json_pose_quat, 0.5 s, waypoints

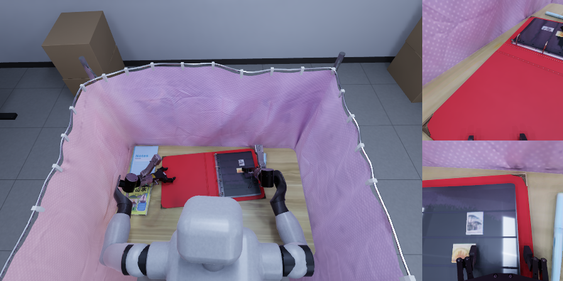R 533 -194 22, 62 16 -77, 10 -99 -12, 71. L 504 263 17, 51 -60 -62, -76 -65 0, 71. Camera -123 -12 1240, 57 3 -82, 1 -100 -3
{"right": {"position": [0.533, -0.194, 0.022], "rotation": [0.075, -0.941, -0.029, -0.330], "gripper": 0.071}, "left": {"position": [0.504, 0.263, 0.017], "rotation": [0.184, 0.816, -0.377, 0.398], "gripper": 0.071}}

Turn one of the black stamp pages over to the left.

{"right": {"position": [0.530, -0.180, 0.022], "rotation": [0.072, -0.941, -0.030, -0.329]}, "left": {"position": [0.505, 0.259, 0.012], "rotation": [0.183, 0.816, -0.377, 0.398]}}
